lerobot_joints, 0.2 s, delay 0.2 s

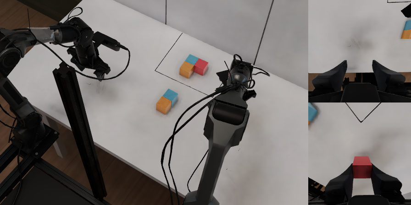R joints 13 120 -90 0 64 -37, 398 -211 75, -3 0 -100, 77 -64 -3, 40. L joints -15 83 -53 3 58 -15, 255 243 135, 7 -1 -100, -2 -100 1, 72. Camera -371 -396 1270, 47 29 -84, 53 -85 0
{"right_j1.pos": 13.5, "right_j2.pos": 120.2, "right_j3.pos": -89.6, "right_j4.pos": 0.1, "right_j5.pos": 63.6, "right_j6.pos": -36.9, "right_grip.pos": 40, "left_j1.pos": -14.9, "left_j2.pos": 83.3, "left_j3.pos": -52.6, "left_j4.pos": 2.5, "left_j5.pos": 58.4, "left_j6.pos": -15.3, "left_grip.pos": 72}

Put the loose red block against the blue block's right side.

{"right_j1.pos": 21.8, "right_j2.pos": 121.6, "right_j3.pos": -93.9, "right_j4.pos": -0.8, "right_j5.pos": 66.1, "right_j6.pos": -42.4, "right_grip.pos": 0, "left_j1.pos": -14.9, "left_j2.pos": 83.3, "left_j3.pos": -52.6, "left_j4.pos": 2.5, "left_j5.pos": 58.4, "left_j6.pos": -15.3, "left_grip.pos": 72}
